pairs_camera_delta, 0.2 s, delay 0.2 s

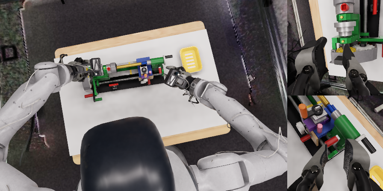R 102 -107 1226, -73 -44 53, 45 -89 -11, 24. L -228 -115 1160, 41 -23 88, 9 97 21, 21. Camera 1361, 0 -15 -99

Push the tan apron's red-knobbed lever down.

R: position x=-21 y=+32 z=+2 rotation rx=-4.6 ry=-0.3 rz=+8.8 grip=+1 | L: position x=-51 y=+12 z=+4 rotation rx=+0.5 ry=+5.7 rz=+0.5 grip=-1
